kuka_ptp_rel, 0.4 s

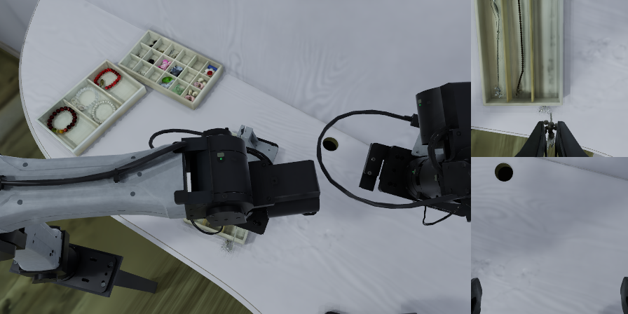R joints 18 70 74 -75 8 21, 240 -255 216, 35 -4 -94, -8 -100 1, 98. L joints -71 103 98 -79 -14 -63, 155 -14 180, 26 -3 -96, -12 -99 -1, 10. Camera -5 -43 736, 39 9 -92, 23 -97 0

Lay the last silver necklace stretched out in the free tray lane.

R: GRIP(98.2)
L: PTP_REL {A1 11.17, A2 10.01, A3 4.71, A4 5.61, A5 3.27, A6 10.75}
L: GRIP(0.0)
